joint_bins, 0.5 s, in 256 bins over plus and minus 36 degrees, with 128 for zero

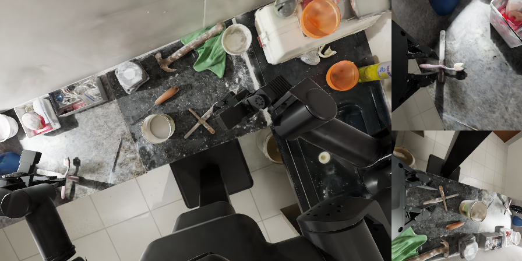R joints 11 -56 17 -135 13 29 74, 240 -154 161, -10 48 -87, 98 20 0, 43. L joints 13 38 13 -94 -59 53 -92, 211 572 59, -18 10 -98, -50 -87 0, 36. Camera 286 -99 880, -9 6 -99, -34 -94 -3

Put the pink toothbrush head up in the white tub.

128 128 128 128 128 128 128 108 130 135 120 129 144 135 139 86
